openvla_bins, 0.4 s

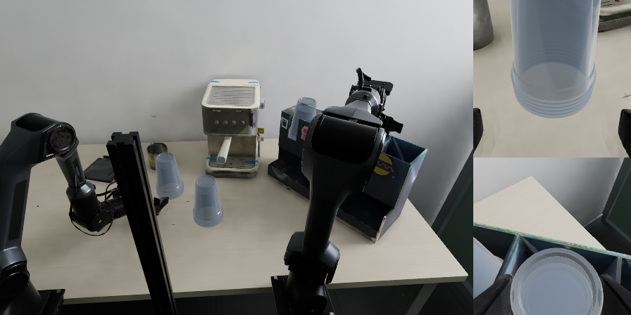R 361 -83 812, 42 18 89, 83 31 -45, 63. L -266 119 928, 43 -13 89, 88 26 -39, 99. Camera 664, 0 -83 -56

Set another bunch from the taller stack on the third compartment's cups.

128 128 128 128 128 128 72 128 128 128 128 129 128 255
